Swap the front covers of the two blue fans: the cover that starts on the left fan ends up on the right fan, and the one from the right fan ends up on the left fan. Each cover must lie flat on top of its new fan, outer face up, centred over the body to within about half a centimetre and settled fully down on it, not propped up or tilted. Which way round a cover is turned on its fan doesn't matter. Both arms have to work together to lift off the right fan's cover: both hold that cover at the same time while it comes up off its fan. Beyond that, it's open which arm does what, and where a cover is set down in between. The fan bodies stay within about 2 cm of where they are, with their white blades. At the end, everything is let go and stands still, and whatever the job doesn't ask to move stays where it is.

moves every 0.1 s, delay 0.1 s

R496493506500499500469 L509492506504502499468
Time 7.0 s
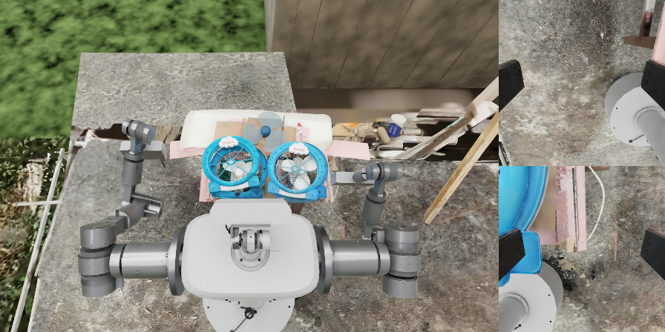C563 R607810387498596529600502498094e621795320 L393804407500600504600500501094e387779350

R493485512501497499468 L516486513507504498467
R489477520502495498486 L525478519511506497485
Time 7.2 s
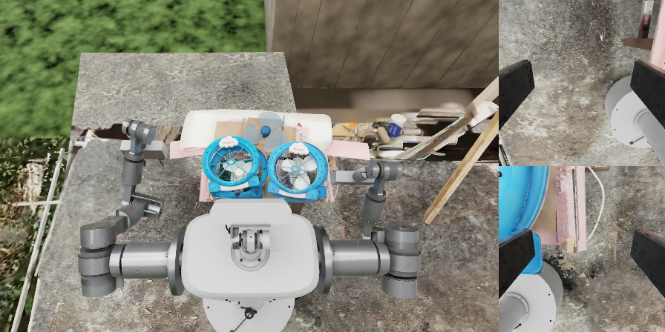C563 R606809388499596529600502499072e621794323 L395802409500600507600500499071e388779350

R486472523502495498500 L531473523514508497500
R485469525502495499500 L533471525514508497500
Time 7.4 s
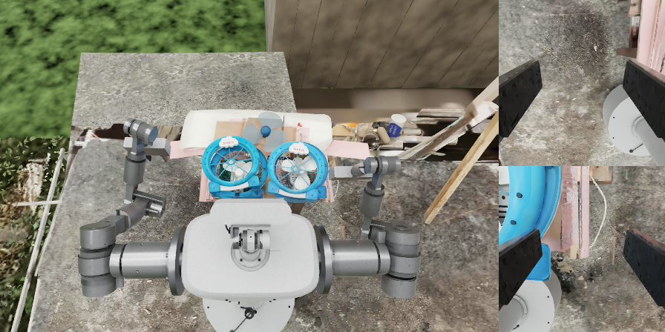C563 R604804393499595530600500502065e620792330 L401797413503599516600498494064e391778352

R485470525502494499500e499478538 L533471525514508497500
R485470525502494498500e500477536 L533471525514508496500
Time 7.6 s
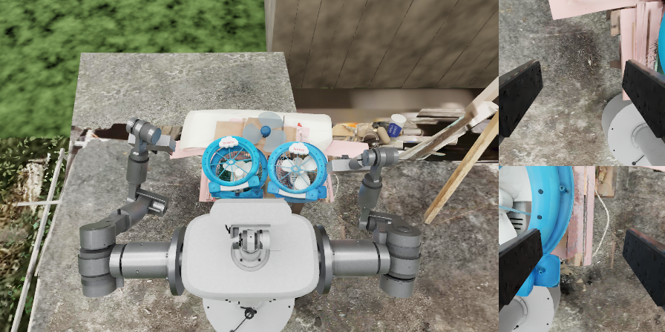C563 R600798398498595531600500506064e618788338 L408790418507596526599496488063e393776354

R486470525502494498500 L533471525514508496500
R487473522502495499500 L529474522513507497500
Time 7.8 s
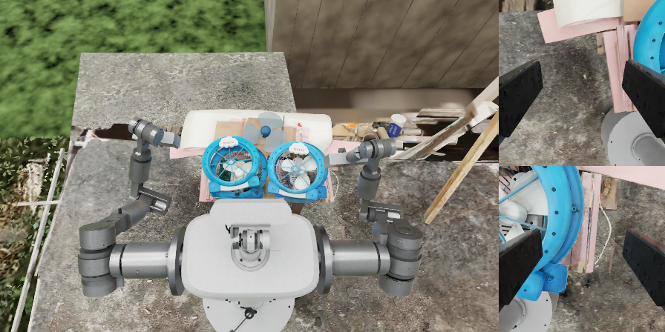C563 R597792403499595533599498510064e618783345 L416784424511593535598495481063e396775356

R488475519502496499500 L526478519512507498500
R494486510501497499500 L514488511506504499500
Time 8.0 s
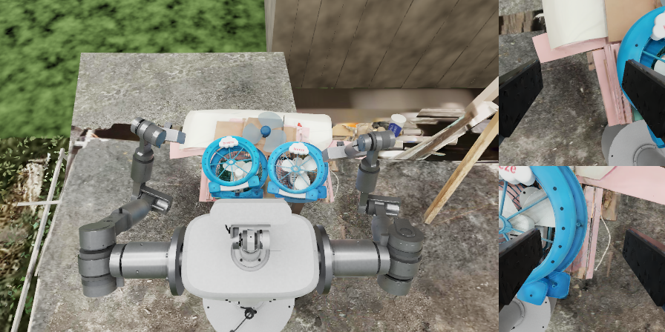C563 R595787408498594534599497513064e616779350 L422779428515589543597495476063e398774357

R499495503 L502498503
L498501500
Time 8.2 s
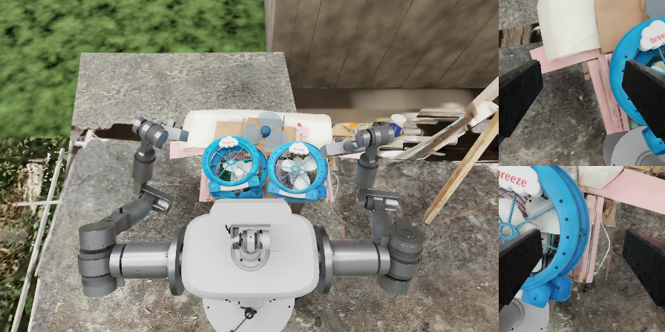C563 R593784410498594535599496515064e615777353 L425776430517587546596495473063e398774357

L498502500
L498502500
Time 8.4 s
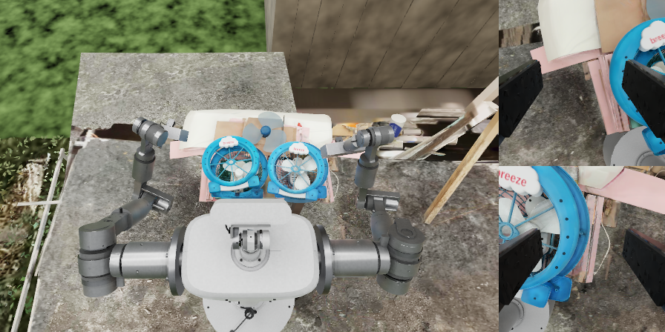C563 R593784410498594535599496515064e615777353 L425776430517587546596495473063e398774357

L498501500
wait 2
L504503502e501502498
L515511507501499500500e506506495
L530521512502498500500e513510490
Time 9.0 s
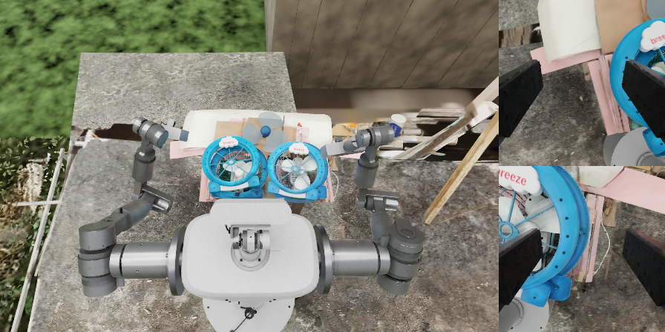C563 R593784410498594534599496515064e615777353 L426777431517587547596496474063e399774357

L545530515503498500500e520514487
L559536516505499501500e526516483
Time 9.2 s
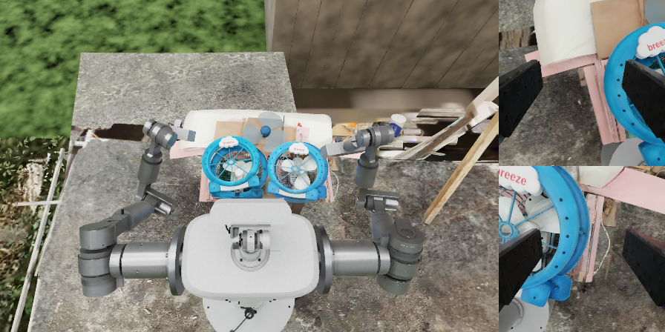C563 R593784410498594534599496515064e615777353 L433782434516586549597496475063e402777355

L572538514507500501500e530517479
L584538508510502500500e533517476
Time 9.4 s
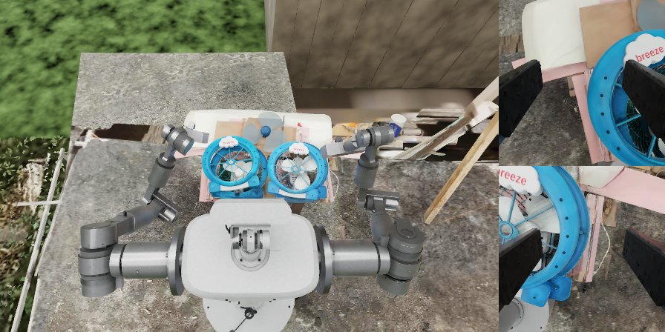C563 R593784410498594534599496515064e615777353 L447790438515584552597498476063e408780351

L594534500512505500500e534517473
L601527491513509499500e535514473
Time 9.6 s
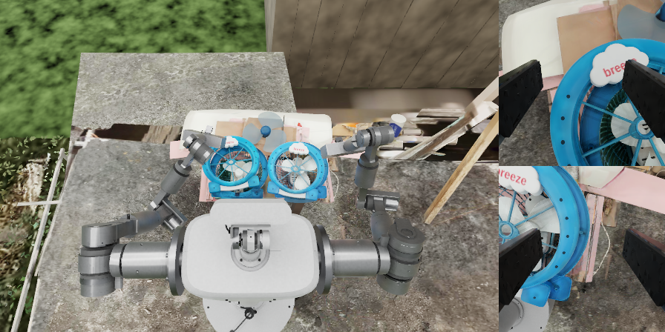C563 R593784410498594534599496515064e615777353 L465797439516579559596500474063e415784346

L605518482514511497500e534512472
L604510473514512496500e532509473
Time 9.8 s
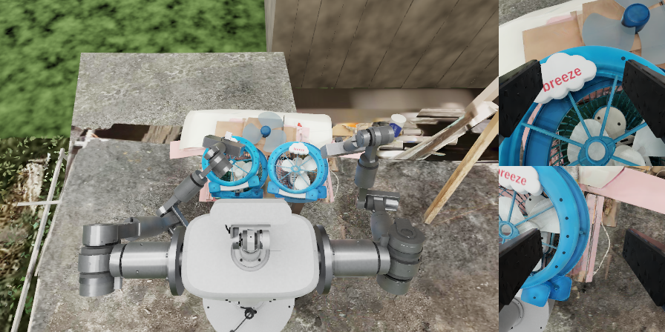C563 R593784410498594534599496515064e615777353 L487802437521573565594502467063e422786340

L596503468513513495500e528507475
L582498467511512495500e523505479
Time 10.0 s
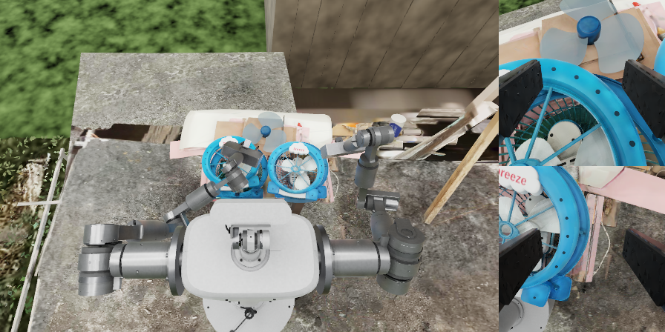C563 R593784410498594534599496515064e615777353 L509804431530565570591503459063e429788335

L562496471508509496500e517503484
L537496481505506498500e510501491
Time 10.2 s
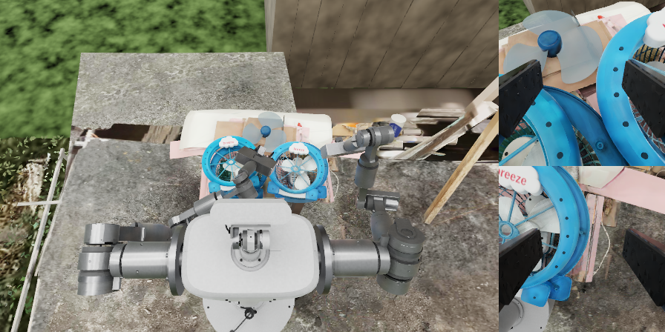C563 R593784410498594534599496515064e615777353 L525804425538558572587503452063e433789331

L513499492502502499500e503501496
L502500498
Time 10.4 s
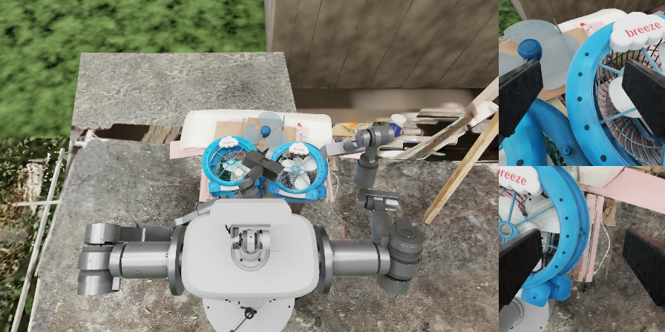C563 R593784410498594534599496515064e615777353 L531803421541556572586503449063e435789329

hold
hold
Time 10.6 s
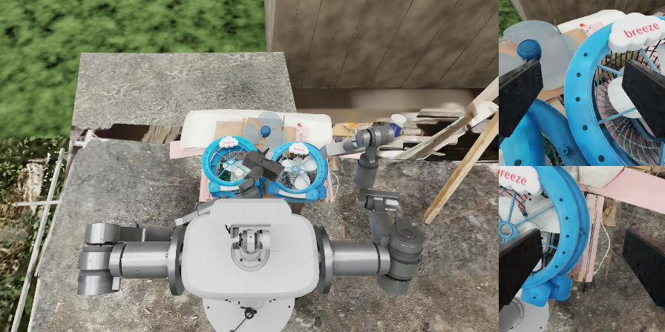C563 R593784410498594534599496515064e615777353 L531803421541556572586503449063e435789329

hold
R497505504e497504496
R492519512501498500500e491512488
R489535519502496500500e485521479
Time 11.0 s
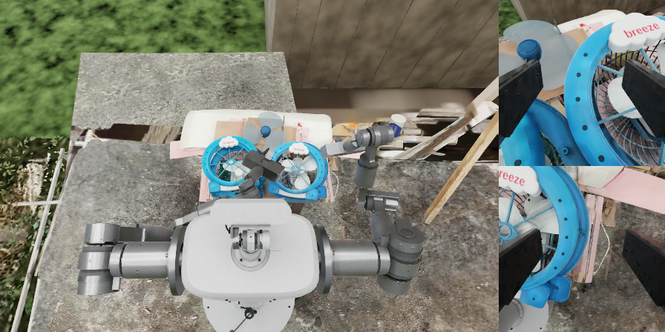C563 R593786411498594535599496516064e615778352 L531803421541556572586503449063e435789329

R487545520501496499500e481524473
R488545516501496498500e482521475
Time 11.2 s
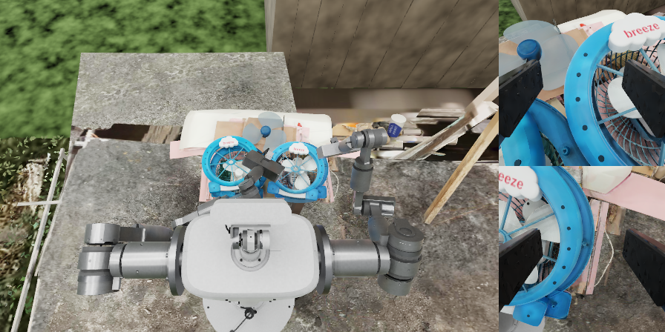C563 R590794416498593536598495519064e611782347 L531803421541556572586503449063e435789329

R492531509501497498500e488514482
R497513503e495506493
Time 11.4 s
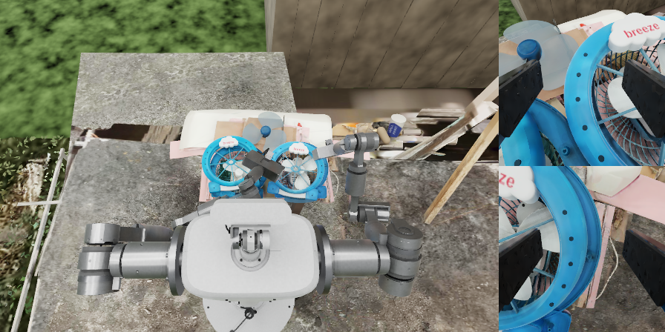C563 R588802418498593537597494522064e608786343 L531803421541556572586503449063e435789329

R499503500
R500500500
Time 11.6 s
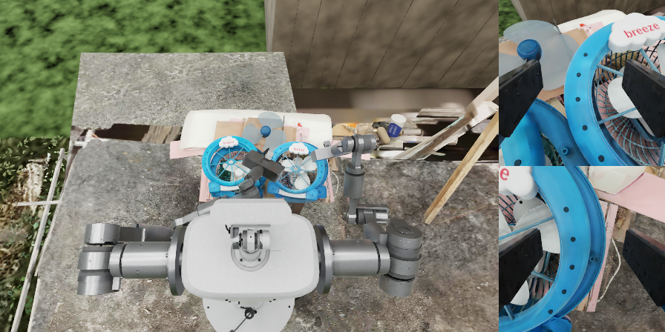C563 R588805419498593537597493522064e607787341 L531803421541556572586503449063e435789329

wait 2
R499504500 L502504505
R498508501 L503508509
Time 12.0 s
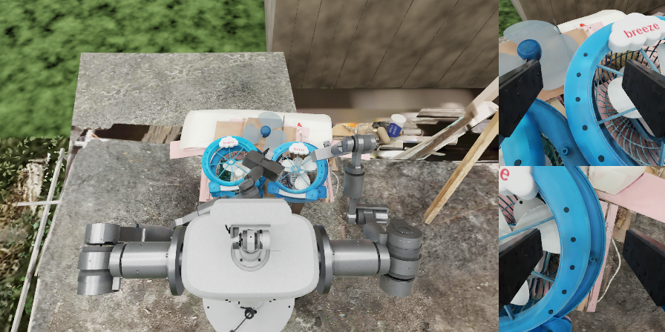C563 R588805419498593537597493522064e607787341 L531803421541556572586503449063e435789329

R497509501 L503510510
R498506500 L503506506
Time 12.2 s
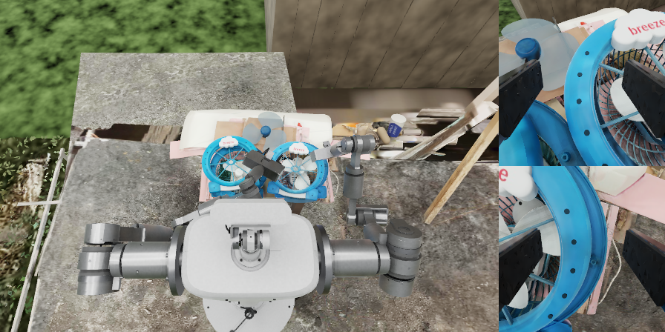C563 R587806419498593537597493522064e607788340 L532805423541556572586503449063e435789330

R499506501499500500500 L503505506
R498508501 L503508508
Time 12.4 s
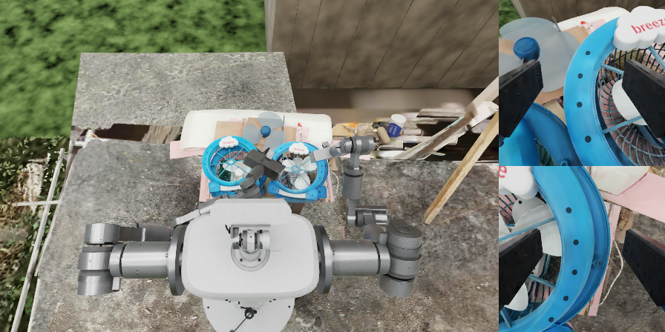C563 R587807419498593537597493523064e607788340 L532807425541556572586503449063e435789330

R497509501 L504509509e505498499
R498506500 L503506506e504499498
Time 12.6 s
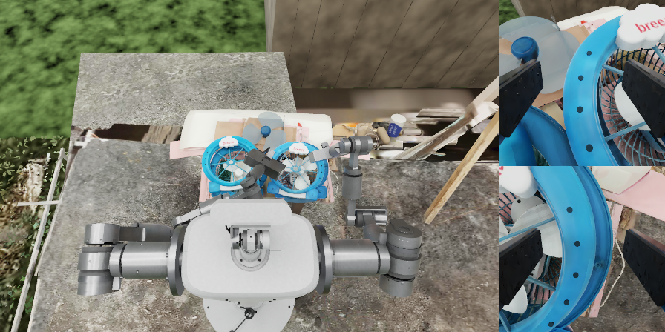C563 R587809420498593536597493523064e606789339 L533809427541556572586503449063e436788331

R499506500 L502506503
R499508501 L501508504
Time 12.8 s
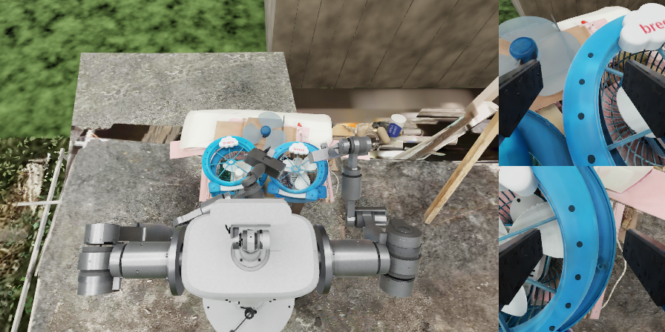C563 R586810420498593536597493523064e606789338 L534810428541556572586503449063e437788331

R500510500 L501510503
R500511500 L500511501
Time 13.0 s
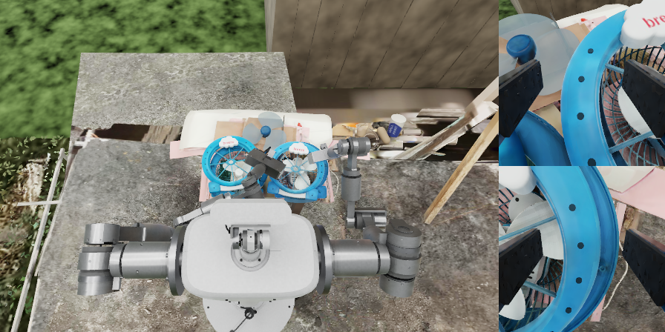C563 R586812420498593536597493523064e606790337 L534812428541556572586503449063e437788331

R500511500 L500510500
R500510499 L500510500
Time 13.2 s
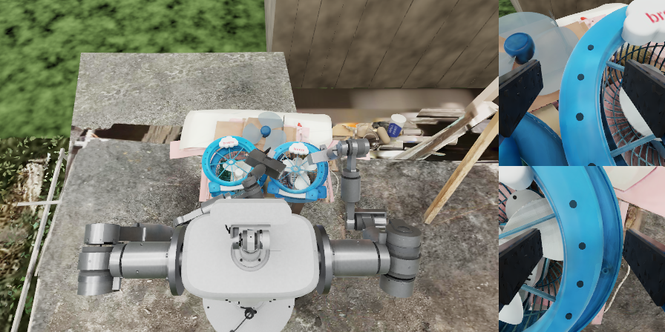C563 R586814420498593536597493523064e606791336 L534813429541555572586503449063e437788331

R500509499 L500509500
R500509500 L500509500
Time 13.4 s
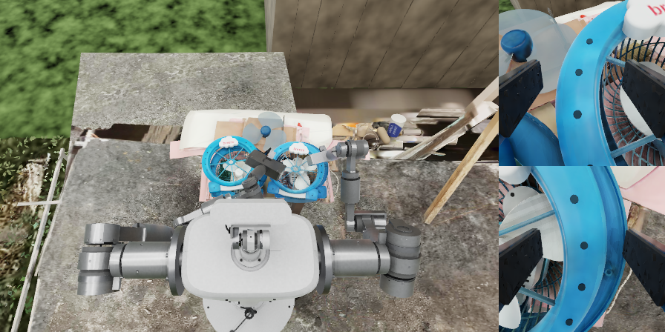C563 R586816420498593536597493523064e606791335 L534815429541555572586503449063e437788330

R500505500500500501460 L500505499500501500460
R500501500500500501460 L500501500500501500460
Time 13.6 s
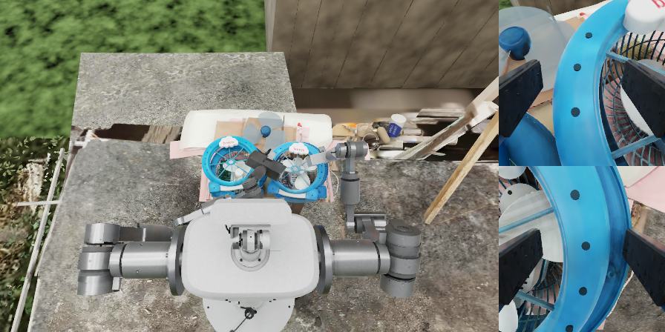C563 R586818420498593536597493523055e606792334 L535816429542555572586503449053e437788330

R501500500500500500460 L500500500500500500460
R500500500500500500463 L500501500500500500463
